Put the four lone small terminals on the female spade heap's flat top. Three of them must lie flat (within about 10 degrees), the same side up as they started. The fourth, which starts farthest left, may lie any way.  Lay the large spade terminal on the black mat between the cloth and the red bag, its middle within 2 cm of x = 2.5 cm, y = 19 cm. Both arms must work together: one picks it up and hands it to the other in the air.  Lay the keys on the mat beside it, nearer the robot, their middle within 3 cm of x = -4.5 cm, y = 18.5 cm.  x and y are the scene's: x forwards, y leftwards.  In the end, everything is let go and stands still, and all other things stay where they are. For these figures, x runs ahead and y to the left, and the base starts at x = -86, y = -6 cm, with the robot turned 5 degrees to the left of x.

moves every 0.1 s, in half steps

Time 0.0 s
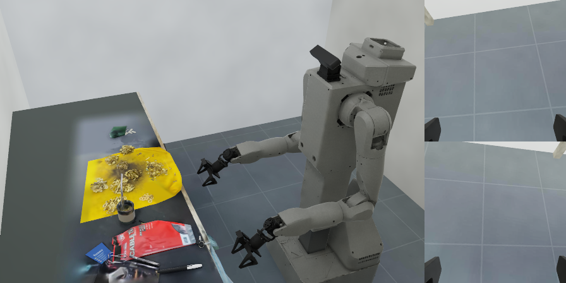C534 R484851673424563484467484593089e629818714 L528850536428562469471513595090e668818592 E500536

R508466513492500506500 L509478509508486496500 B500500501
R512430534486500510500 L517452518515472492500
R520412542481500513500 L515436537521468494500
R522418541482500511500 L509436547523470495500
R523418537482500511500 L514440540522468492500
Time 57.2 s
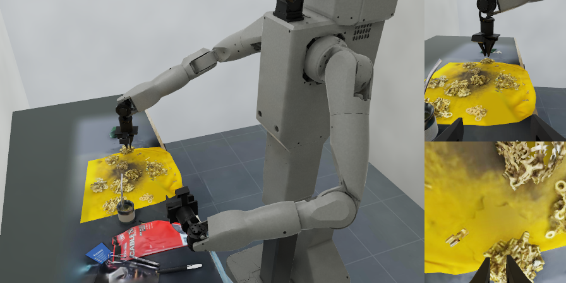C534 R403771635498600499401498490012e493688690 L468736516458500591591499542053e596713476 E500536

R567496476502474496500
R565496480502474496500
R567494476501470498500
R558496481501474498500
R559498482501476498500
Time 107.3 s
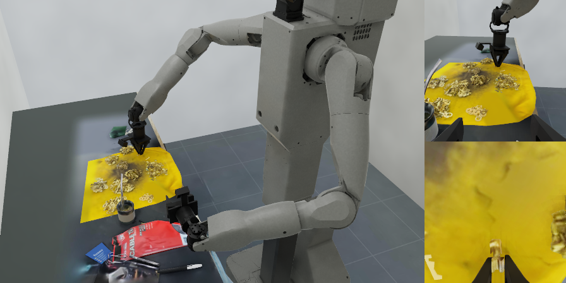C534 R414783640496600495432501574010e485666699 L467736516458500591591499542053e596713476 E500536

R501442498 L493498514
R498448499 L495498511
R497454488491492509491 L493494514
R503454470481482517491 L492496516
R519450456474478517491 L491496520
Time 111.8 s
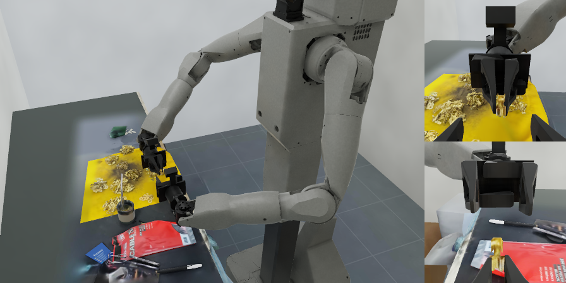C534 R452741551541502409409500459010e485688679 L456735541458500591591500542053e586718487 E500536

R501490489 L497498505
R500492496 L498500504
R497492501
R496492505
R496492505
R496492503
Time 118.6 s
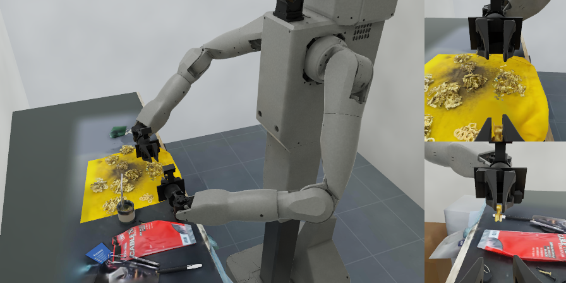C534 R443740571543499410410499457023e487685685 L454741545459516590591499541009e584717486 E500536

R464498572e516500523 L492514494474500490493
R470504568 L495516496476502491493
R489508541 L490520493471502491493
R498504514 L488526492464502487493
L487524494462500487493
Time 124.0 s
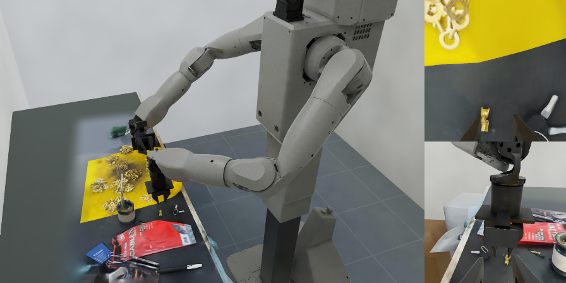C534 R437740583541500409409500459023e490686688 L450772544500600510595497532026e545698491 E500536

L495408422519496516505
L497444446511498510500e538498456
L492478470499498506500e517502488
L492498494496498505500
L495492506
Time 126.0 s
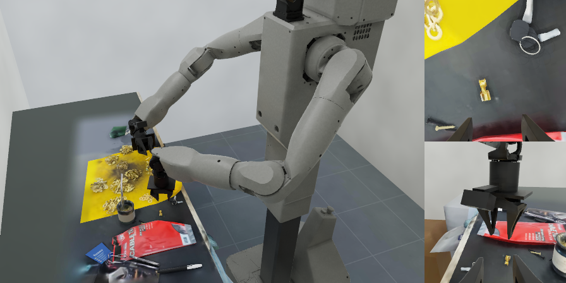C534 R437740582541500409409500459023e490686688 L454766541499599511600502494040e548694481 E500536

L512500526495540502505
L512500526495538502506
L513500528496538503500
L513500528496538500505
L512502526496540500500
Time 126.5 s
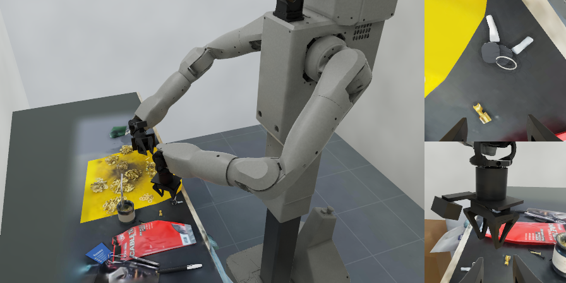C534 R437740582541500409409500459023e490686688 L458768547501600507592502461047e545692482 E500536

L510502527495540502506
L510500527495538502500
L510502525495538502506
L509502522495540502500e493500510
L508504520495538502505e497504512
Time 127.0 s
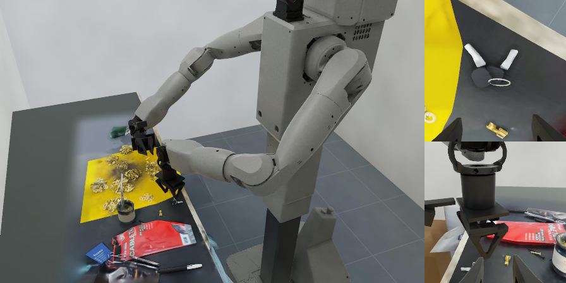C534 R437740582541500409409500459023e490686688 L460769551500600501573500432056e542690484 E500536

L512510521496534500500
L511516519498520499500
L507518512500508500500
L503516508
L503516504e512520512
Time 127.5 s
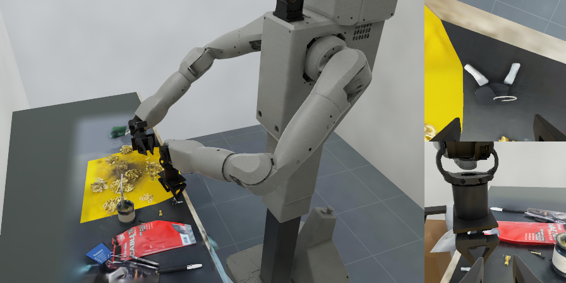C534 R437740582541500409409500459023e490686688 L461773554499600500564500424057e541691486 E500536

L505516504e513522515
L511520510
L509518509
L504510506
L501502503
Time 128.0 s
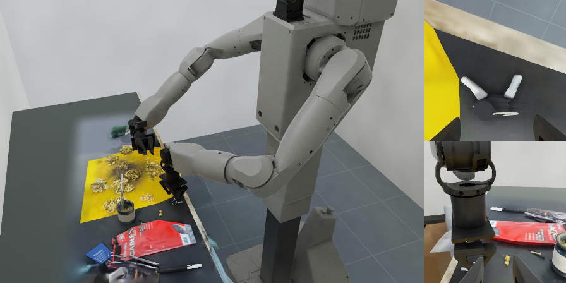C534 R437740582541500409409500459023e490686688 L462776555500600500565500424057e543695488 E500536

hold
hold
hold
L502520505
L503540508
L506532507
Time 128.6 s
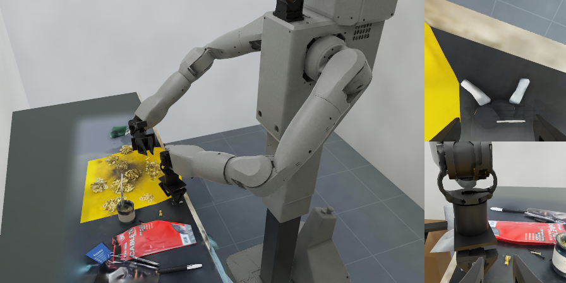C534 R437740582541500409409500459023e490686688 L462780555499600500564500424057e543696489 E500536

L510522507
L502514501e510514511
L497508501e508512511
L504508502
L507504503501500498489
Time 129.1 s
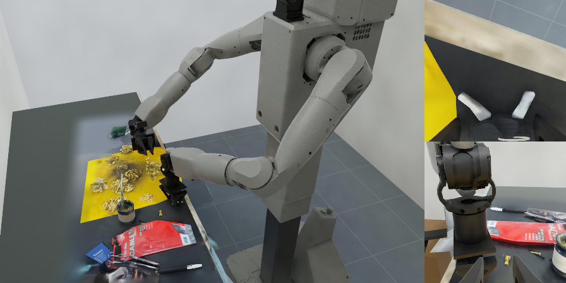C534 R437740582541500409409500459023e490686688 L462783556499600499564500423055e544698491 E500536

L506502501501500498489
L505502503503500499494
L505502503
L505502504
L505502504
L505502504501500498483
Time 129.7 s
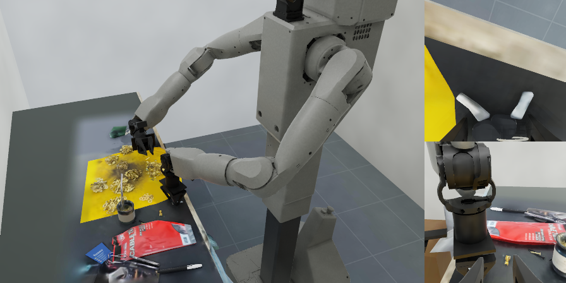C534 R437740582541500409409500459023e490686688 L462783556500600499564500423043e544698491 E500536

L505502503501500498483
L502502505502500501490
L500500504500500500490
L501500503500500500490
hold
L503500504
L501500503
L501502503
L503502504
L503500504
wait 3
L501502503
L501496503
L503488504
L503464504
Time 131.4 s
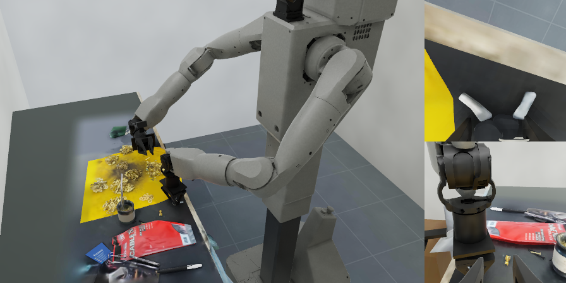C534 R437740582541500409409500459023e490686688 L463782557501600501564500423040e544698491 E500536

L500440500
L493450492
L484470483
L487486481
L492490485
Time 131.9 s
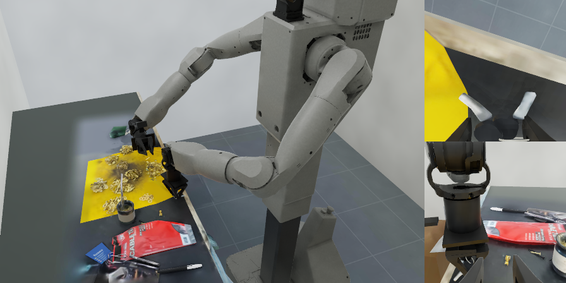C534 R437740582541500409409500459023e490686688 L464777558501600501563500422040e544697490 E500536

L495492491
L495494496
L497494496
L499496497
L498496499
L498496499
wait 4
L506500474
L509502453
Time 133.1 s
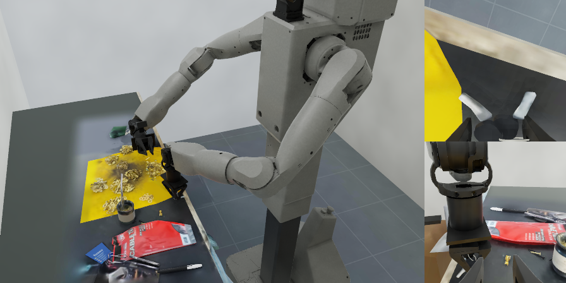C534 R437740582541500409409500459023e490686688 L464776555501600500564500423040e544696488 E500536

L508504446
L507510457
L505516471
L505518480
L507514486
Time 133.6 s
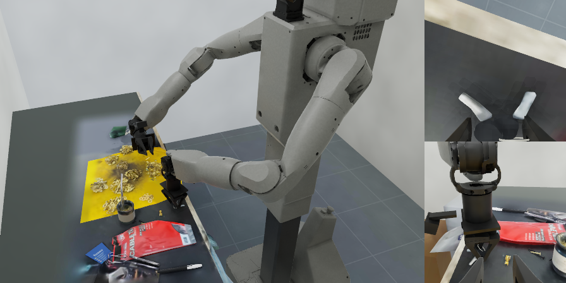C534 R437740582541500409409500459023e490686688 L464779546500600500564500423040e548696483 E500536

L505510489
L505514494
L504516497
L504518500
L507514503
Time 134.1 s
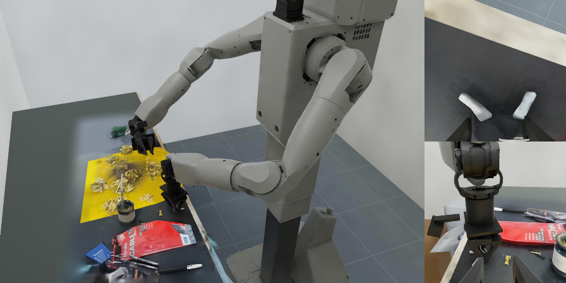C534 R437740582541500409409500459023e490686688 L464781544500600500565500424040e548696483 E500536

L507512503
L505512504
L503508504
L505506504
L504502506
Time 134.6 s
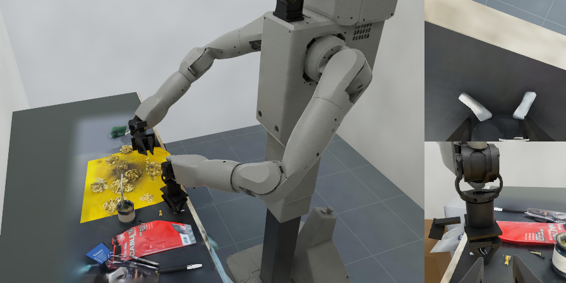C534 R437740582541500409409500459023e490686688 L464783543500600500565500424040e549697483 E500536

L504502506
L504502506
L504502506
L504502506
L504502506
L503502504
L503500504
L503500504502500501519
L503500504502500501519
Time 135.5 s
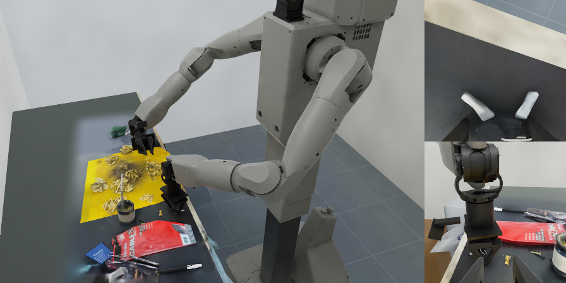C534 R437740582541500409409500459023e490686688 L463783544499600501564501423050e549697484 E500536

L504502500500500500514
L508502493
L506500496
L505500498
L504500500
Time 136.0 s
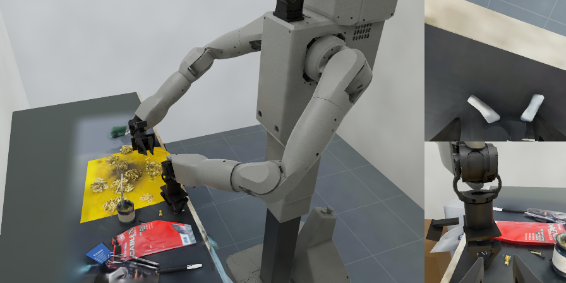C534 R437740582541500409409500459023e490686688 L464783545499600500564501423057e549697484 E500536

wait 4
L501472498
L501442498
L478414485504492500500
L455396474507484499500
L432382461507478499500
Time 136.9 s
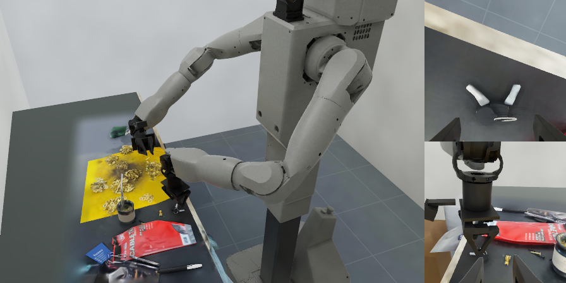C534 R437740582541500409409500459023e490686688 L466771544507600504568498427058e549694480 E500536

L434382458507478499500
L455426474504486502500
L472466484500494504500
L486488493
L490490498
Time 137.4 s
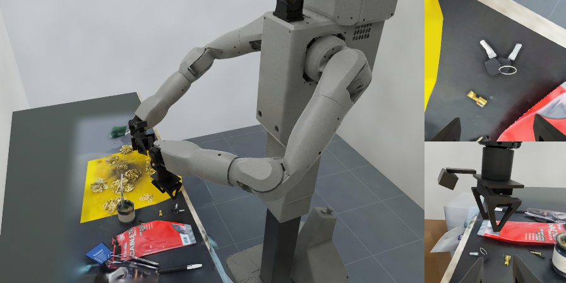C534 R437740582541500409409500459023e490686688 L460760540508599507574499432058e546690478 E500536

L484484497
L480482495
L486484498
L490488498
L494492499
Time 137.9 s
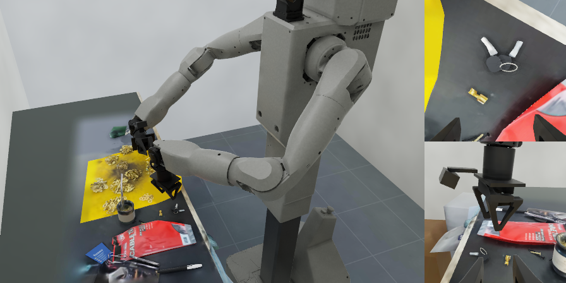C534 R437740582541500409409500459023e490686688 L459759540507600507574500433058e546689478 E500536

L496496500
hold
hold
hold
hold
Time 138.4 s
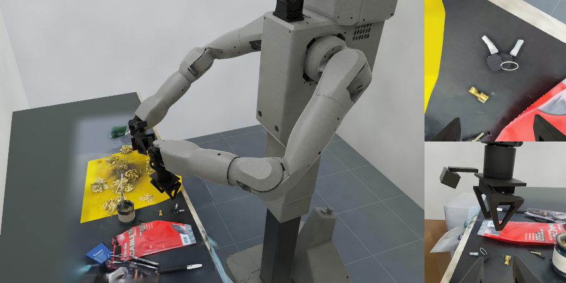C534 R437740582541500409409500459023e490686688 L459759540507600507574500433058e546689478 E500536

hold
hold
hold
hold
hold
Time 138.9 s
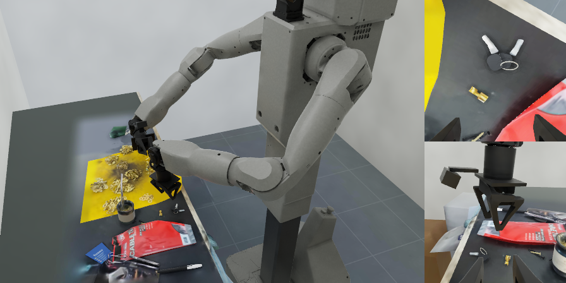C534 R437740582541500409409500459023e490686688 L459759540507600507574500433058e546689478 E500536

hold
hold
hold
hold
hold
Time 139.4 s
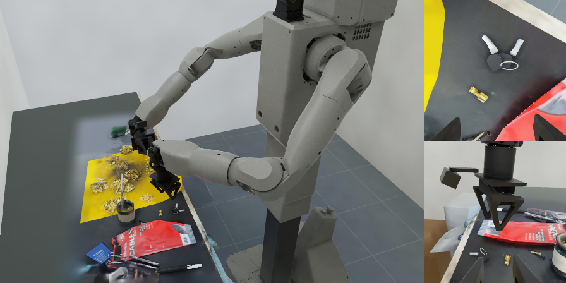C534 R437740582541500409409500459023e490686688 L459759540507600507574500433058e546689478 E500536

done
